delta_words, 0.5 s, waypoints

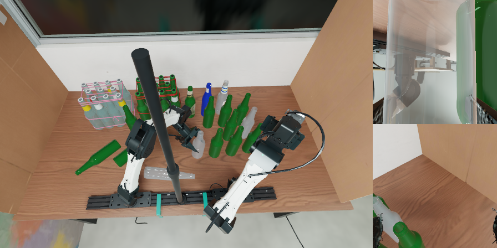R 371 603 384, 61 38 70, 75 0 -66, 91. L 56 878 439, 68 53 -51, 60 1 80, 65. Camera 1008, -1 84 55, 100 1 0

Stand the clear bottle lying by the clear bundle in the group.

R right 0 tipaway 0 close 1 L left 1 down 20 tipaway 0 close 41
